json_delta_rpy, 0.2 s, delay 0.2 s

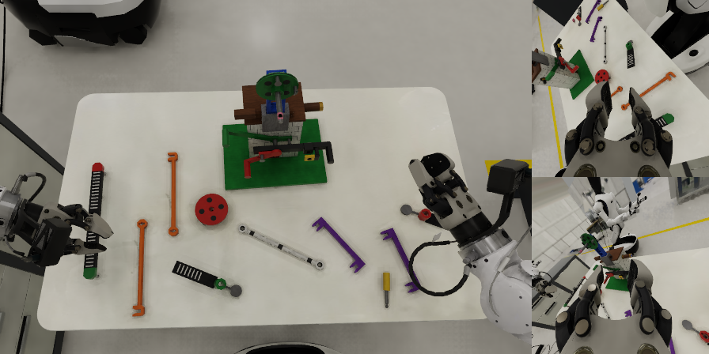R 447 -223 304, 90 43 3, 38 -76 -53, 39. L 379 338 193, -18 -81 -56, -77 47 -43, 29. Camera 186 53 897, 39 -2 -92, -6 -100 0

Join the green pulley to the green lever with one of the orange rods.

{"right": {"position": {"x": 1.0, "y": -24.8, "z": -10.3}, "rotation": {"roll": -6.4, "pitch": -2.8, "yaw": 1.3}, "grip": 0.32}, "left": {"position": {"x": -9.1, "y": -1.0, "z": -17.0}, "rotation": {"roll": 4.4, "pitch": -1.6, "yaw": -5.5}, "grip": 0.22}}
